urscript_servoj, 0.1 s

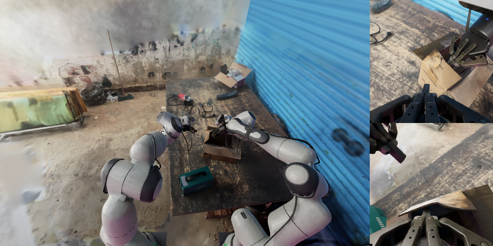R joints 114 -43 -106 -110 -3 135 -58, 651 -170 259, 16 63 -76, 86 -46 -21, 0. L joints -30 15 12 -107 -59 139 70, 660 -52 312, 27 -65 -71, -79 -57 22, 0. Camera -72 8 1149, 70 2 -72, 1 -100 -2
servoj([1.9879, -0.7539, -1.8552, -1.9249, -0.0446, 2.3513, -1.0088]) # right
rq_move(254) # right
servoj([-0.5317, 0.2628, 0.2105, -1.8704, -1.0269, 2.4293, 1.2262]) # left
rq_move(255) # left

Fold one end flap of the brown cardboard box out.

servoj([2.0585, -0.7665, -1.8633, -1.8686, -0.0356, 2.3370, -0.9649]) # right
